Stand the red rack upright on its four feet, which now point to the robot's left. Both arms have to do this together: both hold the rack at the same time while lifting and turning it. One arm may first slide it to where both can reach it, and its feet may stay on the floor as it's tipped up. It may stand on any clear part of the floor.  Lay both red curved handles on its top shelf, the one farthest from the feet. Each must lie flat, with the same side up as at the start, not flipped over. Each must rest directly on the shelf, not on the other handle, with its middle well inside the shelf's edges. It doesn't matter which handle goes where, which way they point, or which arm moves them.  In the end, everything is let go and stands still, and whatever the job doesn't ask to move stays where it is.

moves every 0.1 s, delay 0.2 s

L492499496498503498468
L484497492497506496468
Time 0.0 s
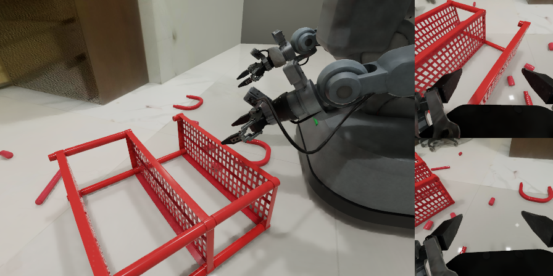C532 R529582494418558504507502600102e677508493 L511584393423558528534501594102e648508343

L464490483494511494477
L453489478492515490494
L438482470490518490500e405511436
L436485468489520489500e373468410
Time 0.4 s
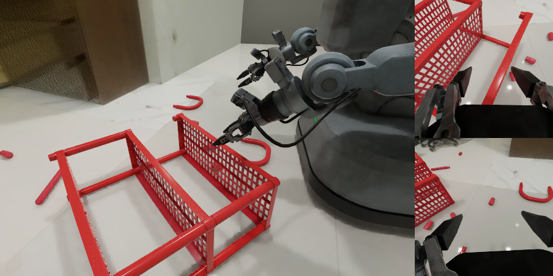C532 R529582494418558504507502600102e677508493 L507585391432566532544501590071e640512335

L435490467488519489500
L439500467487519488500
L451512476489516489500
L459519484491512491500e427480506
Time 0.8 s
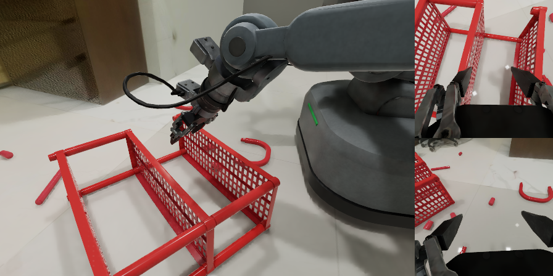C532 R529582494418558504507502600102e677508493 L480579381459582539570501571071e588501304

L475520494495507494500
L484516498498502498500
L495511501
L499504500
